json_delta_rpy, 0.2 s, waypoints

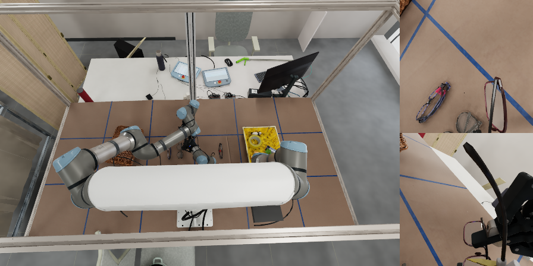R 547 56 106, 85 39 -35, 53 -59 62, 40. L 576 88 120, -32 36 -88, 59 -65 -48, 0. Camera -163 -16 1585, 45 -3 -89, -4 -100 1

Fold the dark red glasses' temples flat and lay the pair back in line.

{"right": {"position": {"x": 0.0, "y": 0.0, "z": -0.1}, "grip": 0.00}, "left": {"position": {"x": -10.7, "y": -19.2, "z": 55.3}, "rotation": {"roll": -4.7, "pitch": 0.3, "yaw": 1.3}}}
